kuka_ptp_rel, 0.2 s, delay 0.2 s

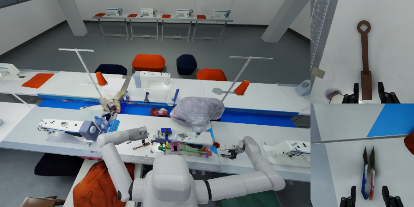R joints -44 102 3 -71 19 -12 53, 283 -624 57, 0 0 -100, 99 -16 0, 47. L joints -110 33 136 -96 106 -53 26, 397 196 68, -2 5 -100, 95 32 -1, 34. Camera -42 72 1210, 64 0 -77, -1 -100 -1

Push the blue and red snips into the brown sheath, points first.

R: PTP_REL {A1 -4.26, A2 1.18, A3 1.65, A4 1.04, A5 1.44, A6 -0.57, A7 -1.90}
R: GRIP(47.4)
L: GRIP(34.5)
